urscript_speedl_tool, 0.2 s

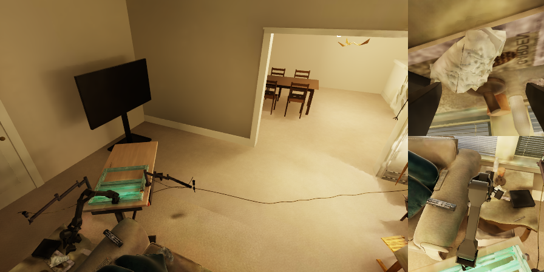R -1132 1672 983, -41 79 -45, 68 -6 -73, 73. Camera 1856, 0 51 86, 100 0 0

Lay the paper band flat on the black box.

speedl(in_tool([0.131, 0.042, -0.073, 0.22, 0.95, 1.33]), a=5)
rq_move(69)
